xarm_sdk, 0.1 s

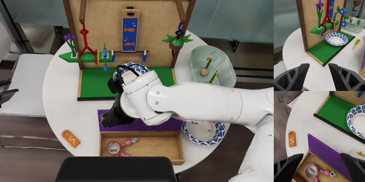R 327 7 221, 43 30 -85, 56 -83 -1, 59. L 387 312 271, 63 -61 -47, -69 -72 0, 30. Camera 3 -3 847, 53 -8 -84, -6 -100 6
right.set_servo_cartesian([326.9, 6.9, 220.7, -179.4, -31.6, 33.5])
right.set_gripper_position(720)
left.set_servo_cartesian([386.9, 312.5, 270.6, 179.4, -61.9, -43.4])
left.set_gripper_position(366)

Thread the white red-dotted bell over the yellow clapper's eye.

right.set_servo_cartesian([305.2, 14.8, 195.5, -180.2, -27.5, 35.4])
right.set_gripper_position(723)
left.set_servo_cartesian([387.0, 312.4, 270.8, 179.4, -61.9, -43.3])
left.set_gripper_position(370)
